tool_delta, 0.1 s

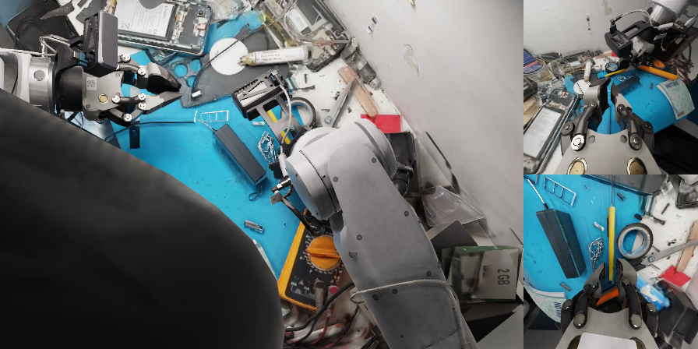R 45 914 184, -17 95 27, 85 0 52, 17. L -115 819 242, 97 24 4, 7 -11 -99, 0. Camera 934, 0 99 16, 100 0 0

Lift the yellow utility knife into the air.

R499501499500500500499 L500500500
